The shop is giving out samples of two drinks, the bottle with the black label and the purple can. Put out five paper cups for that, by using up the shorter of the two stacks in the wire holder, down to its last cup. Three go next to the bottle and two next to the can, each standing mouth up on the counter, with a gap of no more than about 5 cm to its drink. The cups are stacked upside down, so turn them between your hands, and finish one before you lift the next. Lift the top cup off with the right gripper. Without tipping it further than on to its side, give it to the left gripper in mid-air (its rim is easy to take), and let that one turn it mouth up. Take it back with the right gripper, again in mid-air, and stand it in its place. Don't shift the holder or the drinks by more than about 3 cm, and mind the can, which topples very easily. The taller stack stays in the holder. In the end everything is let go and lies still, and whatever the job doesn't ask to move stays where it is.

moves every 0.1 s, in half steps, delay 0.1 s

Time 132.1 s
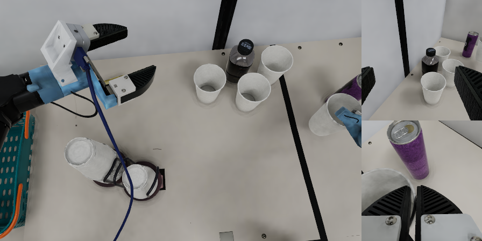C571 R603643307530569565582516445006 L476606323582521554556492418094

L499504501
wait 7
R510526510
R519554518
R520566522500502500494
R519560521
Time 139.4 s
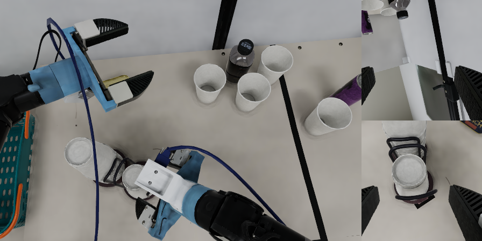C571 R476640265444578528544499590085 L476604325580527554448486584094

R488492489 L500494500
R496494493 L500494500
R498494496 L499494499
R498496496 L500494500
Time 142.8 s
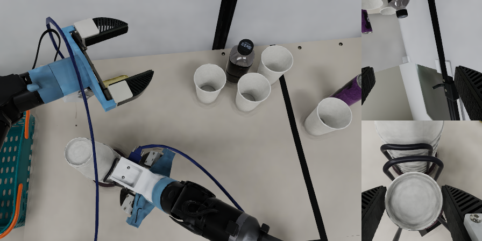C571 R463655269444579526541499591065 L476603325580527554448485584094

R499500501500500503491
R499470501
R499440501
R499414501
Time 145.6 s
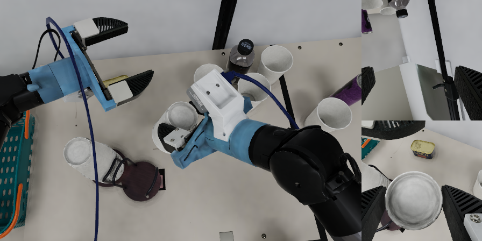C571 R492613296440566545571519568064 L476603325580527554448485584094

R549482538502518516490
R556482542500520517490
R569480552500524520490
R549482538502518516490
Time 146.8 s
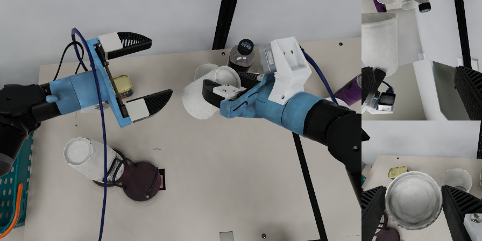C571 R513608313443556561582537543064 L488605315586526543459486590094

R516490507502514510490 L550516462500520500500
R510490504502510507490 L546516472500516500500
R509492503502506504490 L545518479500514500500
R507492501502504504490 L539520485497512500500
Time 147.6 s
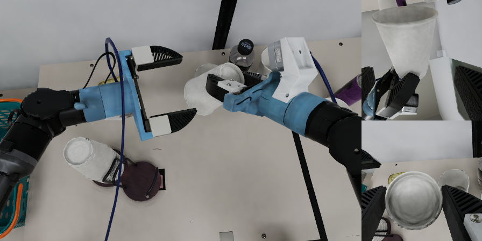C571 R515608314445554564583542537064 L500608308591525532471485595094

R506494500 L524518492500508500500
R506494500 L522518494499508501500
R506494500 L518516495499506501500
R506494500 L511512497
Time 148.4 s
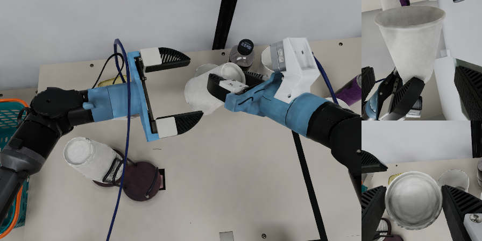C571 R515607314445553564583542536064 L503608307592525530473485595094

L506514497
L506514497
L506514497
L506514497
L506514497
L506514497
L506512497
L504510498
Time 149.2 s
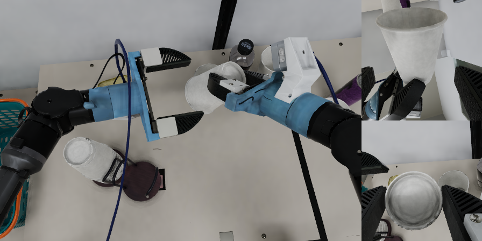C571 R515607314445553565583542536064 L503609307592525529474485595094

L503506497
L503504497
L501502496
L501502496
L501502496
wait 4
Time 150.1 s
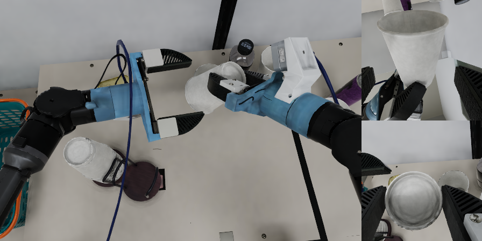C571 R515607314445552565583542536064 L504610307592525529474486596094

hold
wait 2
R501500499 L527508509
L554514516
L574518524
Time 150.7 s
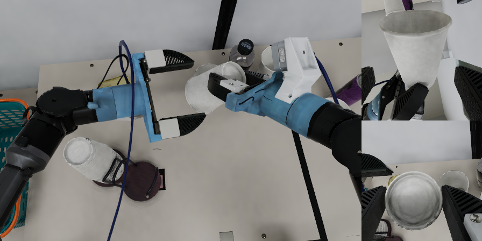C571 R516607314445552565583542536064 L506611307593525527476486596094

L580516532
L563510532
L549506530499494499500
L523500522499494499469
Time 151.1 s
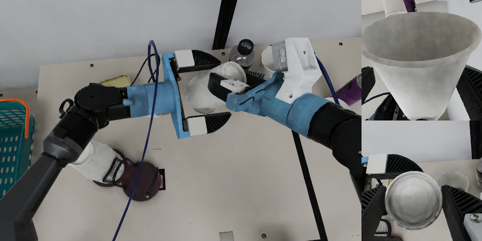C571 R516607314445552565583542536064 L519614309593526525478485596094

L508496518499494499469
L500494511499496499481
L502494504499498499491
L502494504499498499491
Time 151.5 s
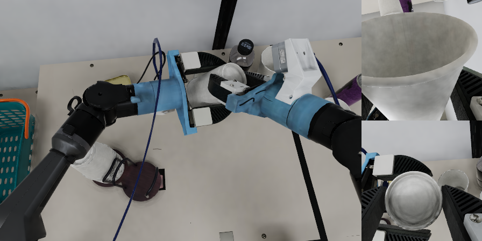C571 R516607314445553565583542536064 L521615312593526527476485596074

L503494503499498499491
R499498501501502499522 L502494504
R499498501500502500522 L502494504
R500498500500502500516 L502494504
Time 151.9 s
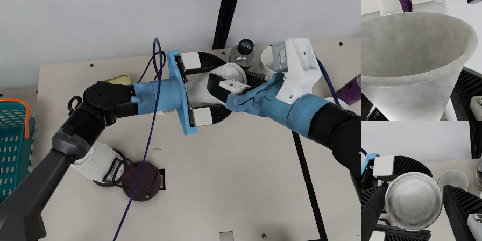C571 R516607314445552565583542536076 L521615311593526527476485596074

L500494503
L499492504
L499494504
L499494504
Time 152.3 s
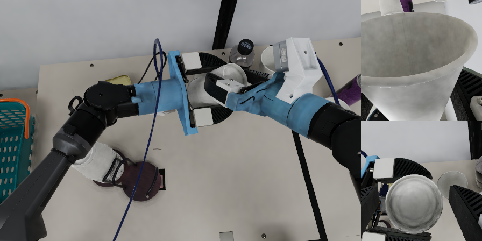C571 R516607315446552566583542535085 L521615311593526527476486596074

R515484478 L499494504
R532470458 L499494504
R541462445 L499494504
R533470457 L499494504
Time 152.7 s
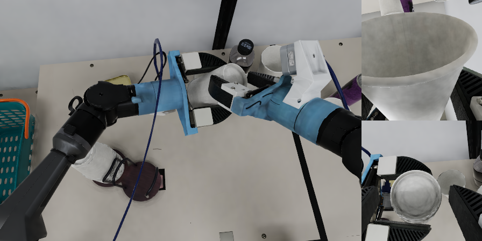C571 R519604311446552566584542535085 L521615311593526527476486596074

R525474465500498497474 L499494504547508512490
R520476470500500494474 L499496504590518525490
R514484480498500496484 L499496504581516522490
R512486487500504492482 L500496503594520526490
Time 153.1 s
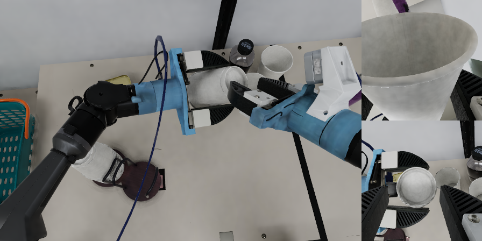C571 R523599305447552567584541535061 L521615311593525528483461591074

R513488493500506489483 L499498501607522530490
R511488497501508487490 L499498501632528538490
R508486497502508486500 L499500501641530540490
R506488500502508486500 L499500501641530540490
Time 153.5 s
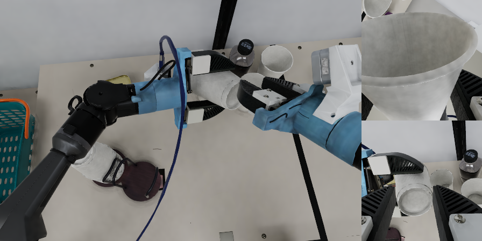C571 R525596305453554570588535533044 L521615310593524529505416554074

R507490504502510486500 L499500501644530540490
R507490507502512486500 L499500501644532540490
R507490510502512486500 L499500501644532540490
R507490513504512484500 L500498500641530540490
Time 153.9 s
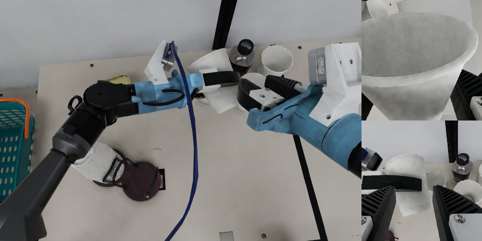C571 R525594305460556573592527529044 L521616310593522529529407477074

R507494513501512484500 L499498501641530540490
R506498514501510484500 L500498500641532540490
R507502513500512483500 L500498500642532542490
R504506510498508487500 L500498500598522527490
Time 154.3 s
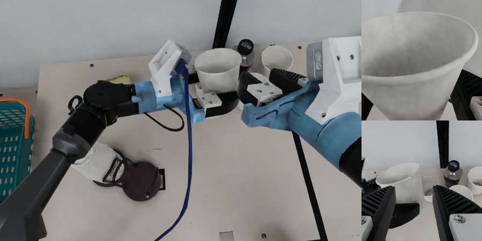C571 R526591306468556577595519525044 L521617310594520528534459415074

R504510507497506492500 L500500500553512514490
R503512506496502496500 L500500500517504505490
R502512504
R502512504
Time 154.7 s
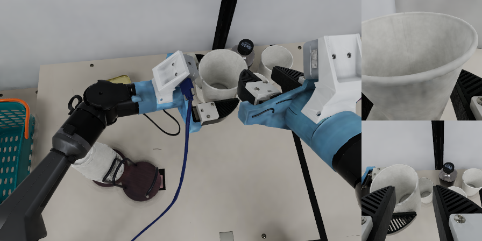C571 R526590306472556578596516523044 L521617310594520527529491405074

R500512503
R500512503
R499512504
R499512504
R499512504
R500512503
R500512503
R500512503
R500510503
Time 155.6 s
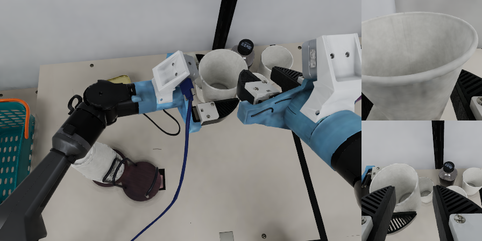C571 R526591307472557578596516523044 L521617310594521527529492405074

R500508503
R500508503
R500508503
R500508503
R500508503
R501506501
R501504501
hold
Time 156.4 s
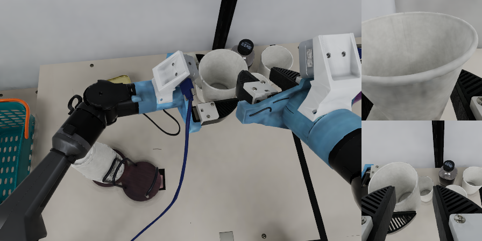C571 R526592307473558577596515523044 L521617311594521527529492405074

hold
hold
R493520521496500499500
R484540543489498497500
R477554559486498498500
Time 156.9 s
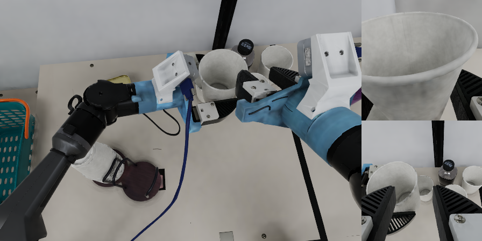C571 R526593308473559576596515523044 L521617311594521527529492405074

R479542549490498499500
R483530539487496499500
R485522536483496498500
R489516529489496497500
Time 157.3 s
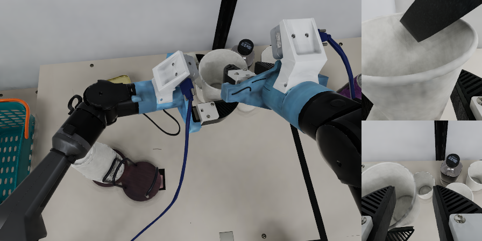C571 R523602316473566570596515522044 L521617311594521527529492405074

R492518517493498499500
R497512506497500500460
R499502501500500500460
R500500500500500500469
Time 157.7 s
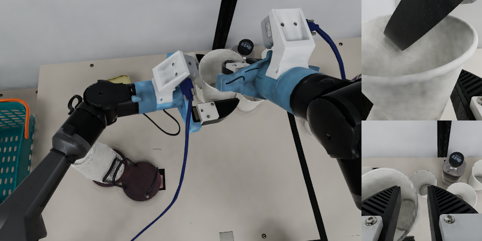C571 R521605319473570566596515523021 L521617311594521527529492405074

R500500500500500500488
R497498500501500501493
R497498500501500501493
R497498500500500503493
L500500500500500500523
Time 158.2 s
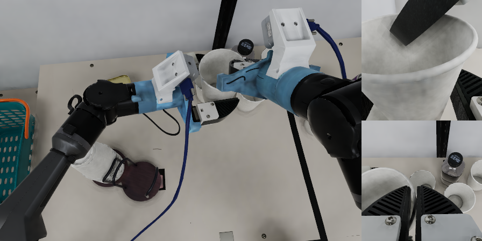C571 R522605319473570566596515523007 L521617311594521527529492405074

L500500500500500500523
L500500500500500500516
hold
hold
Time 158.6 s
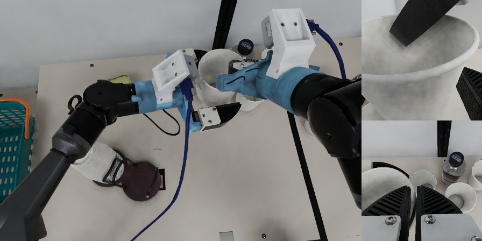C571 R521605319473570566596515523007 L521617311594521527529492405095

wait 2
L472494492
L444488483
L433484478
R530502495500508500494 L426478479
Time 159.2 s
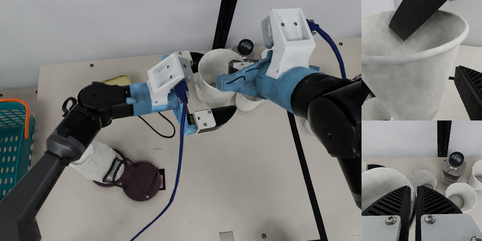C571 R521605319473570566596516523007 L517617309594521526529492405095

R561504491500516500494 L427476478
R583508485500522500494 L427478475
R568504487500518500494 L444484480
R568504484500518500494 L469490487
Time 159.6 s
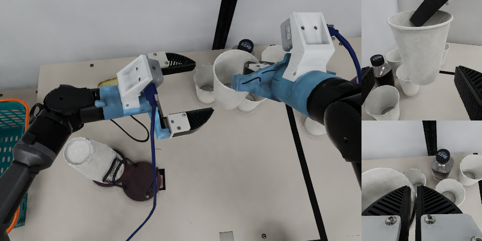C571 R530606319478570568598516516007 L505614306594521527529492405095

R573506484501518499494 L486496492
R586508482500522500494 L493500493
R566506486500516500494 L496500493
R565504484500514500494 L497498492
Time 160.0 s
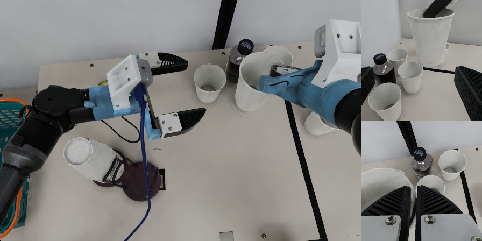C571 R543606317486570570599515504007 L503613306594520527529492405095

R570506481501516499494 L496498493
R583508480501518499494 L496498493
R565506484501514499494 L496498493
R565506484501514499494 L496498493
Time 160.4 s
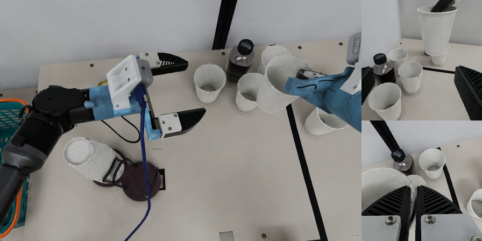C571 R556607315493570571599515494007 L503613306594520527529492405095

R568506484500516500494 L496498493
R582508481500520500494 L497498494
R562506484500514500494 L497500497
R562508484500514500494
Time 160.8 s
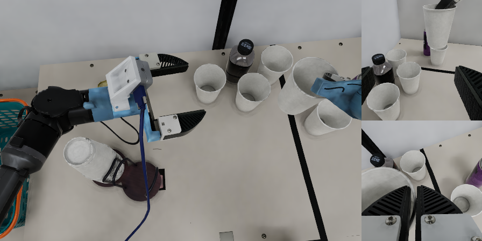C571 R569608313501570572597516484007 L503613305594520527529492405095

R568508484501516499494
R582508481501518499494
R562506484501514499494
R562506484500514500494
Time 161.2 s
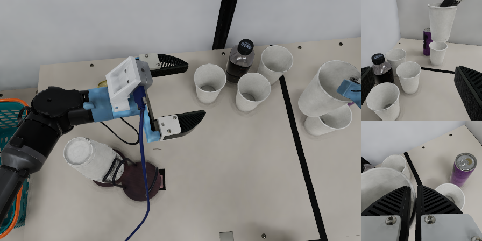C571 R581609311508570571595516474007 L503613305594520526529492405095

R568508484500516500494
R580510482499520499494
R562512487499514499494
R563516489497514500494
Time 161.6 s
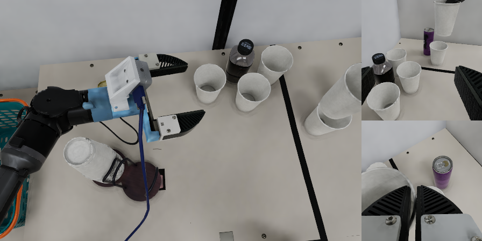C571 R594609309516569571592516464007 L503613305594520527529492405095

R570516490499516501494
R582516487499518501494
R563512491499514501494
R563510491499514499494
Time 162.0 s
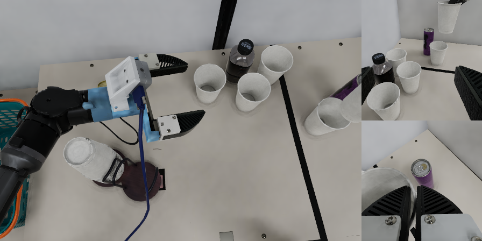C571 R606611306522569568588516455007 L503613305594520527529492405095

R569510491500516500494
R583510488500520500494
R565508493500516500494
R562520493500516500494
